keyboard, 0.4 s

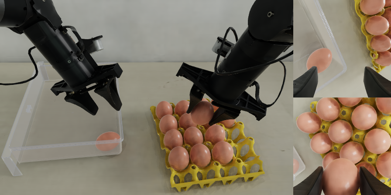R 113 325 330, -26 95 19, 87 32 -38, 42. L -86 333 357, 46 89 -7, 86 -46 -23, 56. Camera 457, 0 66 75, 100 -1 0

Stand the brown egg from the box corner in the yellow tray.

R> d51 f4 s2 k8 e8 l9 x6 L> a4 f10 w4 i14 e33 j5
